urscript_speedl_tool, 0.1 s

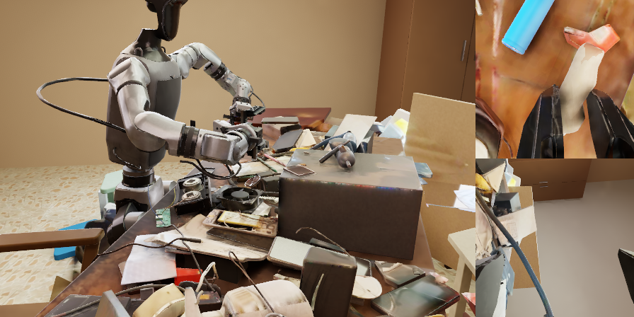R 59 272 1033, 47 -7 88, 0 -100 -7, 79. L -8 414 1414, -11 84 -53, -97 -21 -14, 19. Camera 443, 0 33 95, 100 0 0

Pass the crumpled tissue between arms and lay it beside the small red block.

speedl(in_tool([0.000, 0.000, 0.000, 0.00, 0.00, 0.00]), a=5) # right
rq_move(1) # right
speedl(in_tool([0.000, 0.000, 0.000, 0.00, 0.05, 0.02]), a=5) # left
rq_move(255) # left
